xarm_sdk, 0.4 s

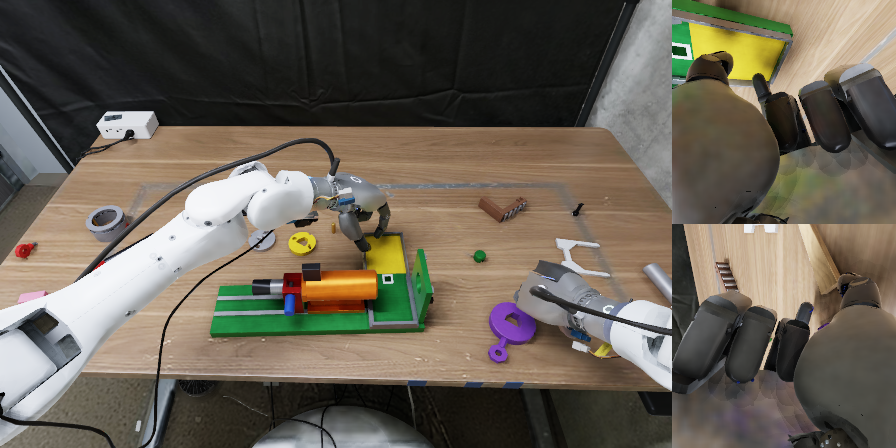R 409 -355 36, 38 -60 -71, -84 -55 1, 36, tips -59 -143 228, -56 -187 227, -27 -140 130, -8 -146 122, 9 -152 116. L 535 -44 69, -5 -8 -100, 88 -47 0, 25, tips -58 154 217, -59 189 218, -28 152 127, -8 158 118, 9 162 111. Camera 64 4 642, 67 3 -74, 2 -100 -2
right.set_servo_cartesian([408.7, -354.7, 36.2, 179.1, -45.0, -56.3])
right.set_gripper_position(317)
right.move_thumb(-58.5, -142.5, 228.3)
right.move_index(-55.5, -186.8, 227.3)
right.move_middle(-27.4, -139.9, 130.5)
right.move_ring(-7.8, -146.3, 121.5)
right.move_little(8.7, -151.8, 116.1)
left.set_servo_cartesian([534.7, -44.4, 68.6, -179.7, 5.5, 62.2])
left.set_gripper_position(221)
left.move_thumb(-58.3, 154.3, 217.3)
left.move_index(-59.3, 189.2, 217.6)
left.move_middle(-27.9, 151.9, 126.7)
left.move_ring(-8.5, 157.6, 117.8)
left.move_little(9.2, 162.2, 111.3)

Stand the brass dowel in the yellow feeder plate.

right.set_servo_cartesian([412.4, -353.9, 40.9, 179.8, -45.5, -56.6])
right.set_gripper_position(342)
right.move_thumb(-58.2, -143.1, 228.2)
right.move_index(-55.3, -186.2, 227.2)
left.set_servo_cartesian([534.8, -44.4, 68.6, -179.7, 5.5, 62.3])
left.set_gripper_position(214)
left.move_index(-59.4, 189.3, 217.7)
